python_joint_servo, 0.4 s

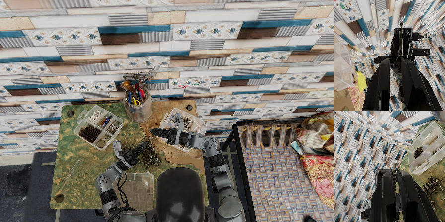R joints -57 -10 4 19 76 58 16, 336 83 183, 30 95 -5, 44 -18 -88, 5. L joints -20 23 25 8 -78 66 -42, 297 113 155, 60 -74 31, -42 4 91, 12. Camera -38 52 1095, 45 -2 -89, -3 -100 1
right.servo_j([-0.997, -0.174, 0.077, 0.334, 1.331, 1.017, 0.278])
right.gripper.move(0.005)
left.servo_j([-0.357, 0.394, 0.442, 0.138, -1.362, 1.145, -0.735])
left.gripper.move(0.012)

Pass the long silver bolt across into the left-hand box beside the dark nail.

right.servo_j([-1.001, -0.175, 0.070, 0.340, 1.338, 1.018, 0.282])
right.gripper.move(0.000)
left.servo_j([-0.335, 0.328, 0.429, 0.110, -1.385, 1.138, -0.736])
